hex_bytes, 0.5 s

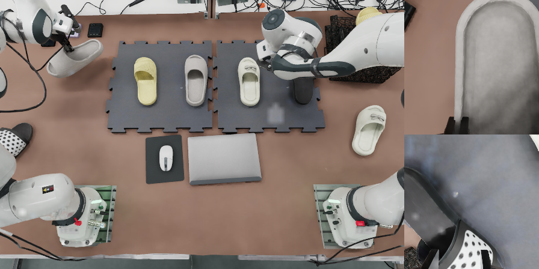R 350 890 613, 43 89 14, -72 24 65, 45. L -623 900 727, -11 98 14, 53 18 -83, 8. Camera 1036, -2 95 32, 100 2 0

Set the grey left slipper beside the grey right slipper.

62E6BA8867E096EAE87D5A129AA6B280F873B21FFF
